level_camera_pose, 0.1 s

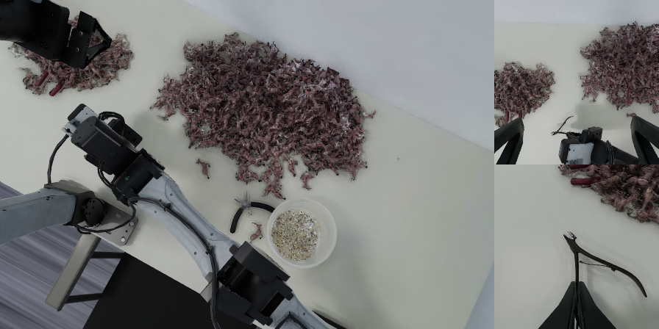R -314 707 170, -59 67 46, 62 2 78, 4. L -248 439 267, 23 88 41, 89 -2 -46, 98. Camera 753, 0 99 15, 100 0 0
R422677293441567546562502578004 L438610317523588541589498454098

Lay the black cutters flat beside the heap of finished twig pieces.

R423684292446571546565500576000
